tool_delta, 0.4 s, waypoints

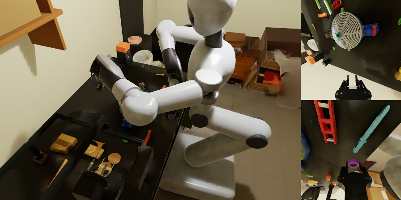R 129 950 821, 0 97 -26, 100 -1 -2, 42. L -285 744 885, -20 85 49, -35 41 -84, 24. Camera 976, 0 69 72, 100 0 0

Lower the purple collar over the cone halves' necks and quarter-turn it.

R490476436501499502458 L500500500500500500501
